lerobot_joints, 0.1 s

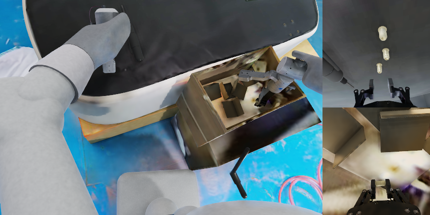R joints 83 42 -127 -59 42 37 47, 442 -414 733, -8 -14 -99, 87 -50 0, 19. L joints -78 24 102 -45 63 -24 -31, 706 255 860, 66 11 -74, -13 99 3, 28. Camera 154 193 1486, 33 -19 -92, -8 -98 17
{"right_j1.pos": 82.5, "right_j2.pos": 41.8, "right_j3.pos": -127.4, "right_j4.pos": -59.2, "right_j5.pos": 41.5, "right_j6.pos": 37.2, "right_j7.pos": 47.4, "right_grip.pos": 27, "left_j1.pos": -78.2, "left_j2.pos": 23.7, "left_j3.pos": 102.4, "left_j4.pos": -45.2, "left_j5.pos": 63.3, "left_j6.pos": -23.6, "left_j7.pos": -30.6, "left_grip.pos": 39}

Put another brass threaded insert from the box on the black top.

{"right_j1.pos": 83.8, "right_j2.pos": 43.0, "right_j3.pos": -125.5, "right_j4.pos": -61.8, "right_j5.pos": 43.9, "right_j6.pos": 40.3, "right_j7.pos": 45.6, "right_grip.pos": 0, "left_j1.pos": -78.2, "left_j2.pos": 23.7, "left_j3.pos": 102.4, "left_j4.pos": -45.2, "left_j5.pos": 63.3, "left_j6.pos": -23.6, "left_j7.pos": -30.6, "left_grip.pos": 39}
